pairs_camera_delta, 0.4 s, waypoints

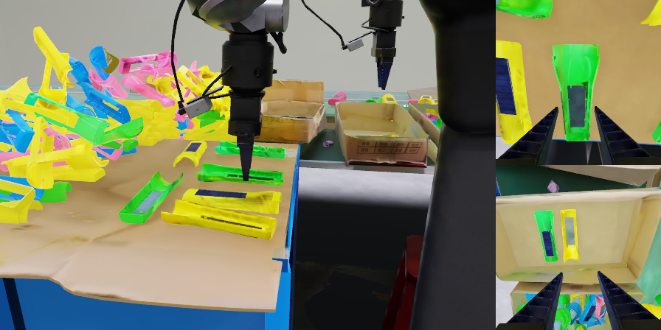R 397 -237 1142, -2 95 32, 15 -32 94, 55. L -3 11 719, -7 94 32, 6 -32 95, 57. Camera 261, 0 -95 -32

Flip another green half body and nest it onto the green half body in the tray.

R: rotation rx=+0.1 ry=+0.0 rz=+0.0 grip=+2 | L: position x=+1 y=+1 z=+1 rotation rx=+0.0 ry=+0.2 rz=+0.0 grip=-31
